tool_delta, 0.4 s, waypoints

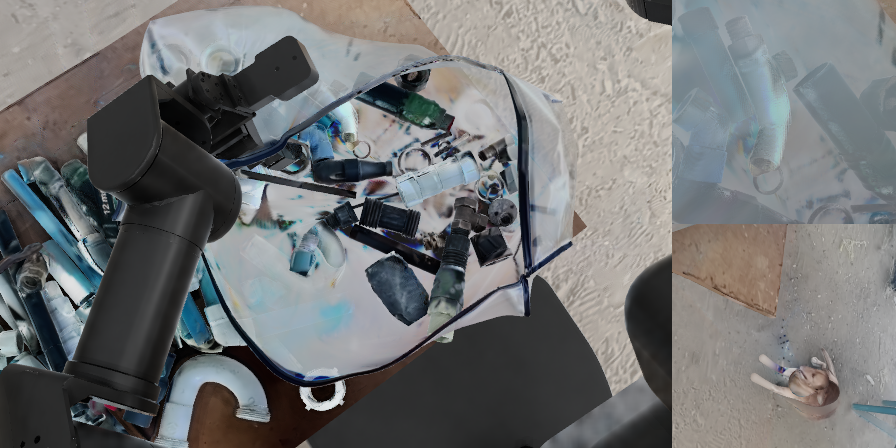R 321 729 442, -62 58 53, 66 2 75, 105. L -65 924 297, 38 91 18, 44 0 -90, 24. Camera 970, 0 98 20, 100 0 0

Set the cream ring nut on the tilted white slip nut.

L497500505500500500476
